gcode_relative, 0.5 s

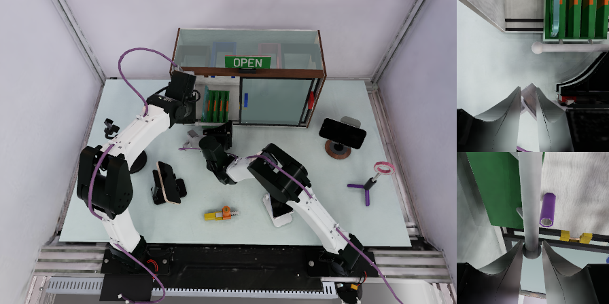R 477 32 55, 99 -4 -15, 15 0 99, 19. L 436 164 160, 66 -2 -75, -2 -100 0, 16. Camera -169 6 955, 51 2 -86, 2 -100 -2

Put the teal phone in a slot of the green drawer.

T1 G91 G1 X25.5 Y-0.5 Z-0.2 A0.0 B0.0 C0.0 S0.0
T2 G91 G1 X0.9 Y1.0 Z0.7 A-0.2 B-0.2 C0.3 S15.4
